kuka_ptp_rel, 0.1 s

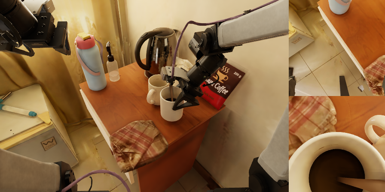R joints 13 101 67 -51 -36 -79, 297 -60 104, -6 59 -81, 100 7 -2, 81. L joints 12 74 90 -79 6 11, 271 271 308, 46 -1 -89, -1 -100 0, 89. Camera -110 31 510, 72 1 -69, -1 -100 -3

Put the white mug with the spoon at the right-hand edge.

R: PTP_REL {A1 0.05, A2 0.57, A3 -0.76, A4 1.30, A5 0.32, A6 0.11}
R: GRIP(40.1)
L: GRIP(89.6)
